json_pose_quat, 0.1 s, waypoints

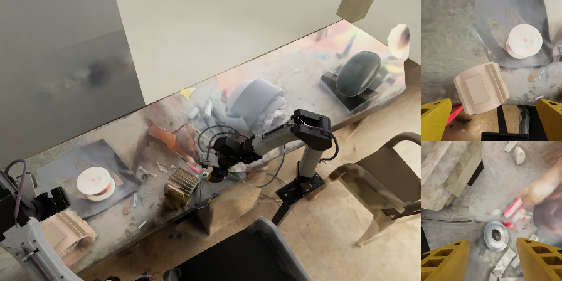R 251 -87 45, 31 57 -76, 89 -45 3, 52. L 273 450 313, 47 2 -88, 2 -100 -1, 94. Camera -194 189 1037, 48 -31 -82, -52 -85 2
{"right": {"position": [0.251, -0.087, 0.045], "rotation": [0.172, -0.795, -0.495, -0.304], "gripper": 0.052}, "left": {"position": [0.273, 0.450, 0.313], "rotation": [0.008, -0.970, -0.009, -0.244], "gripper": 0.094}}

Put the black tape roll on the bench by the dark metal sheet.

{"right": {"position": [0.257, -0.079, 0.032], "rotation": [0.202, -0.763, -0.539, -0.295]}}
